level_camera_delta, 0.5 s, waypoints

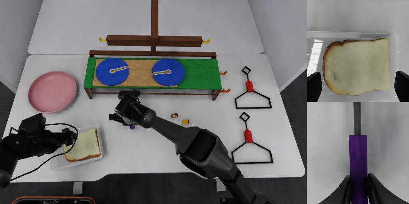R -70 813 325, 0 98 19, 100 0 0, 18. L -297 719 213, 20 90 38, 92 -31 25, 80. Camera 849, 2 89 45, 100 -2 0

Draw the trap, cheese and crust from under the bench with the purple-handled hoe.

R502501452499500501482 L500500500500500500501
